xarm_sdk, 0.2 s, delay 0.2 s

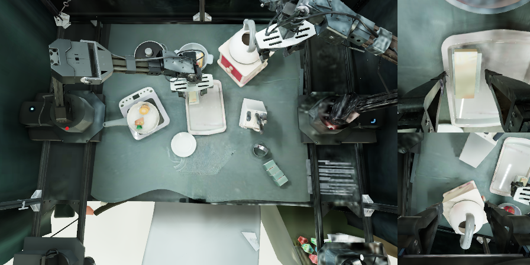R 118 -210 286, 0 1 -100, -28 96 1, 63. L 95 30 25, 1 -1 -100, 13 -99 1, 55. Camera -230 1 946, 18 1 -98, 1 -100 -1
right.set_servo_cartesian([118.2, -209.6, 285.5, 179.3, 0.2, -164.0])
right.set_gripper_position(845)
left.set_servo_cartesian([94.7, 30.0, 25.2, 179.3, -0.5, 7.2])
left.set_gripper_position(735)

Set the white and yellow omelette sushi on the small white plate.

right.set_servo_cartesian([118.3, -209.7, 285.5, 179.4, 0.1, -164.1])
right.set_gripper_position(850)
left.set_servo_cartesian([93.6, 30.0, 24.4, 179.3, -0.3, 7.4])
left.set_gripper_position(550)
